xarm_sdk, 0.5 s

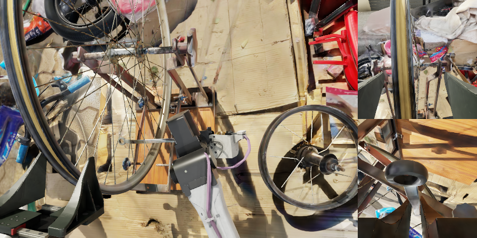R 405 8 208, 34 25 -90, -93 -7 -37, 12. L 317 88 587, 96 -9 26, -8 -100 -4, 84. Camera 304 -209 958, 20 29 -94, 5 -96 -28
right.set_servo_cartesian([405.1, 8.3, 208.3, -157.8, 12.3, -81.0])
right.set_gripper_position(117)
left.set_servo_cartesian([317.0, 87.6, 587.0, -9.3, -74.9, -175.7])
left.set_gripper_position(820)

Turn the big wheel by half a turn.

right.set_servo_cartesian([405.0, 8.2, 207.6, -157.4, 12.3, -80.9])
right.set_gripper_position(589)
left.set_servo_cartesian([322.7, 99.0, 582.2, -8.2, -76.5, -172.5])
left.set_gripper_position(831)
